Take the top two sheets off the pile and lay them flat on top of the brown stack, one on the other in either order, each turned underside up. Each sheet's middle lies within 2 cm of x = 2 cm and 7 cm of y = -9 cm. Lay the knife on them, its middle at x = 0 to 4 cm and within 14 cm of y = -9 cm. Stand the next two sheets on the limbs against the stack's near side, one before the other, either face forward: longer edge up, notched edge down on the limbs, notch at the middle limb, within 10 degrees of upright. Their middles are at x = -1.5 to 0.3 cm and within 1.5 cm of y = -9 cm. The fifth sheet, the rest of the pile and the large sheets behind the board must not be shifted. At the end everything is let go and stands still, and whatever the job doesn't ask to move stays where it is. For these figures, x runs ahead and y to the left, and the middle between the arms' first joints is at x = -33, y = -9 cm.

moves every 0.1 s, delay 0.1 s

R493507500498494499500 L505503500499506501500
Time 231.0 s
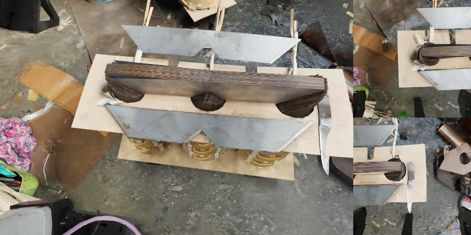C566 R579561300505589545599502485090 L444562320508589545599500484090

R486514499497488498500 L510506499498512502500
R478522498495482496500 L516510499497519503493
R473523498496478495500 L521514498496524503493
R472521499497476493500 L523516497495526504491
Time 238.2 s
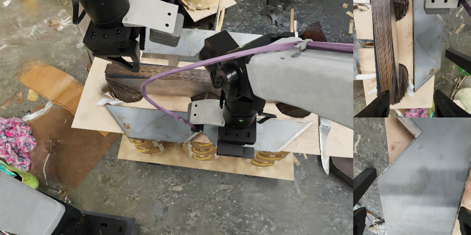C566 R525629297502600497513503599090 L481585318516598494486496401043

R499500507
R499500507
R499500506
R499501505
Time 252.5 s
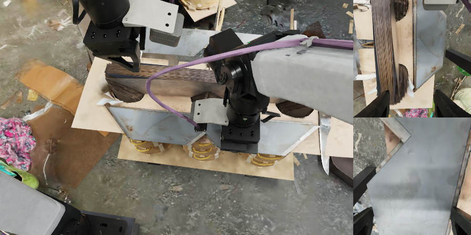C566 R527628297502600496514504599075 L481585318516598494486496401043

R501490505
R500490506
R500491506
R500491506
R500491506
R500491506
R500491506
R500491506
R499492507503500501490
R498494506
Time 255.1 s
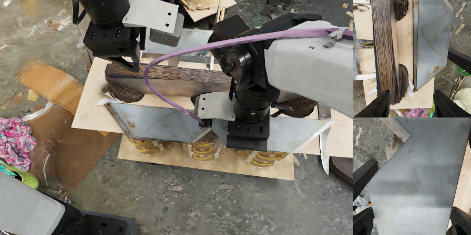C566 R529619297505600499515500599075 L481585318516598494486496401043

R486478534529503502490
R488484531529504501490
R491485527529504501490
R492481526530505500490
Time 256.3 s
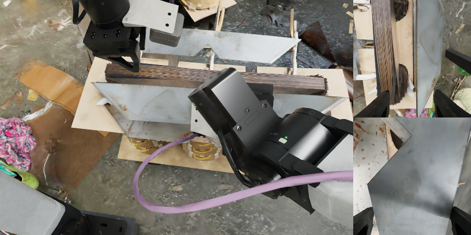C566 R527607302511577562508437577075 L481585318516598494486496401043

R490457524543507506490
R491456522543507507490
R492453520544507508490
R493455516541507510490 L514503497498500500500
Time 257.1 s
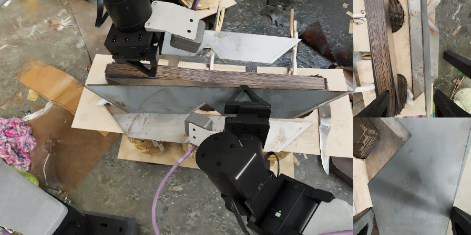C566 R527605304512534593498406535075 L490587316515598490482493402043

R498487504513505508490 L531503493495495500500
R495479506513505511490 L528502493495495500500
R493475507513505513490 L528502494495495500500
R494477507512504513490 L524503494495496501500
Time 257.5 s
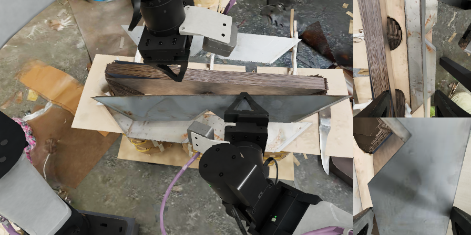C566 R528608303513532594494406533075 L500589314515598487483489402043

R495481506510504511490 L518502494495496501500
R496483505509504510490 L514501495496497501500
R497485505508504509490 L512500495496497500500
R497486504507504509490 L511500495496497500500
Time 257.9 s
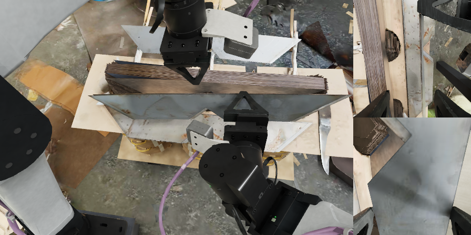C566 R527607303512532594494406532075 L507590313514598484484486402043

R497488504507504509490 L510501496497498500500
R497488504507504508490 L509501496497498501500
R497488504507504509490 L509501496497498501500
R497488504507504509490 L508501497497498501500
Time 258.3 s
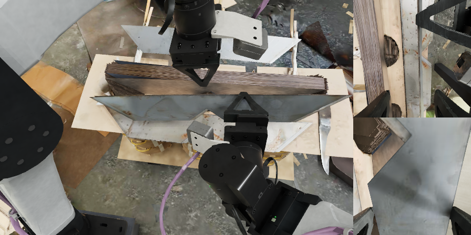C566 R528608303513532594493406533075 L510590312515597482485484402043

R497488504507504509490 L505501497498498501500
R496487504507504509490 L503500498
R496487505507504510490 L501499498
R496486505508504510490
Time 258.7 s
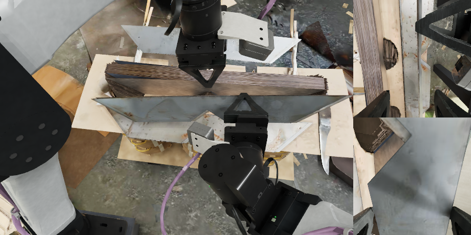C566 R528608303513533593492406534075 L511590311514597482485484402043

R495485505508504511490
R495485505508504511490
R495485505508504511490
R495484506509504511490
R494484506509504511490
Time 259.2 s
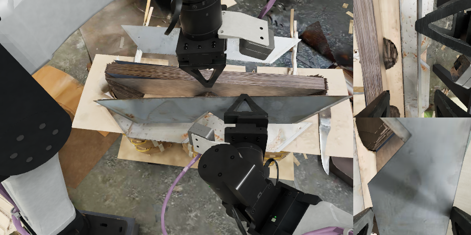C566 R528609303513534593491407535075 L511590311514597481486483402043

R495484506509504511490
R494484506509504511490
R494484506509504511490
R494484506509504511490
R495484506509504511490 L501505499498500500500
R494484506509504511490 L503510497497500500500
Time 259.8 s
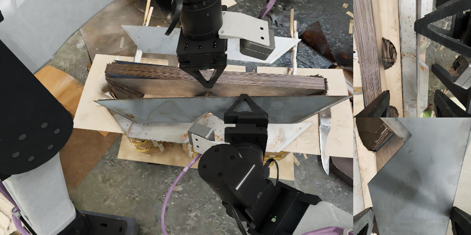C566 R528609303513534593491407535075 L511590311514597480487482402043

R495483506509504511490 L504515496496500500500
R495483506509504511490 L504516495495500500500
R495483506509504511490 L503516496496500500500
R495483506509504511490 L503514497497500500500
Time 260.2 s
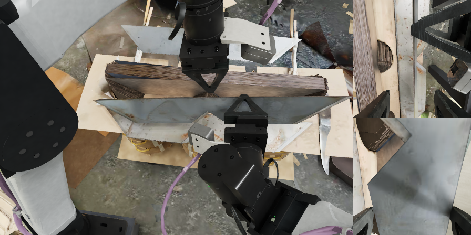C566 R528609303513534593492407535075 L512593310514596477487478403043

R495483506509504511490 L503513497497500500500
R495483506509504511490 L503513497
R495483506509504511490 L503514497497500500500
R495483506509504510490 L502513498
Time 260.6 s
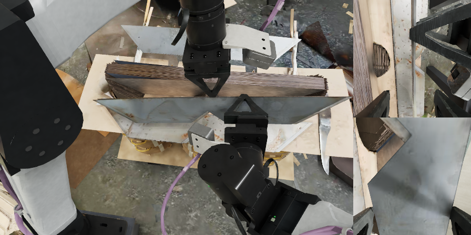C566 R528609303513534593492407535075 L513595309514596474487476404043

R495483506509504510490 L502510499
R495483506509504510490 L501507499
R495483506509504510490 L500506499
R495483506509504510490 L500506499
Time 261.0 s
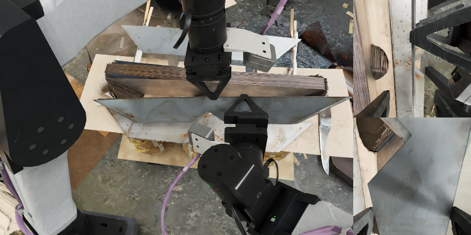C566 R528609303514534593492407535075 L514597308514595473487474404043

R495483506508503510490 L499505499
R495484505507502509490 L499505499
R495487504506502507490 L499505499
R495488504505501506490 L500505499
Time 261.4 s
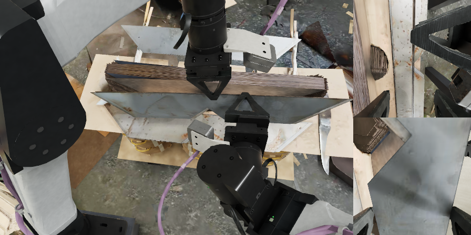C566 R528608303515531594496405532075 L514597308514595473487474404043

R495489504505501506490 L500505499
R496490504504501505490 L500504500
R496490504504500505490 L499504500
R496490504504500505490 L499504500
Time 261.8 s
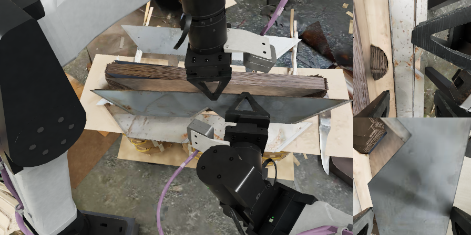C566 R528607303515530594497405531075 L514597308514595473487474404043

R495490504504500505490 L499504500
R496491504503500505490 L499505500
R496491504503500504490 L499504500
R496491504503500504490 L499504500
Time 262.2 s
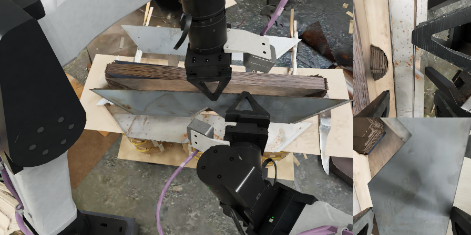C566 R528607303515530594498405531075 L514598308514595472487474404043

R496491504503500504490 L500503500
R496491504503500504490 L500503500
R496491504503500504490 L499503500
R496491504503500504490 L499503500
R497493503503500504490 L499503500
R498495502502500503490 L499503500
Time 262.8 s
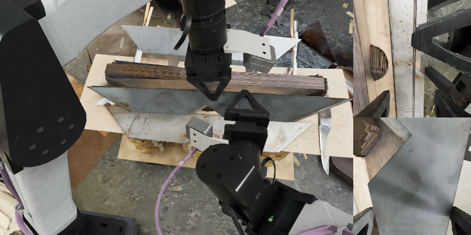C566 R527606304514529595500404529075 L514598308514595472487474404043

R499497501 L499503500
L500503500
hold
hold
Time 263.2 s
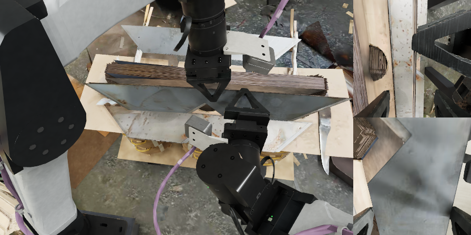C566 R527605304514528595501404528075 L514598308513595472487474404043

hold
hold
R499500500 L499500499
R500500500 L499500497
L499500498500500500493
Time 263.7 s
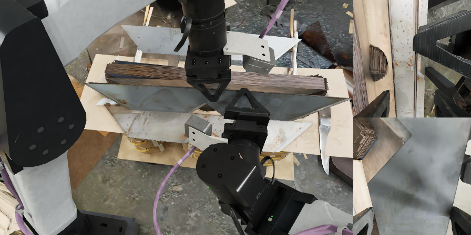C566 R527605304514528595501404528075 L514599308513595472487474404043

L500498499500500500493
L501496500501500499486
L501496500501500499486
L501496500501500499486
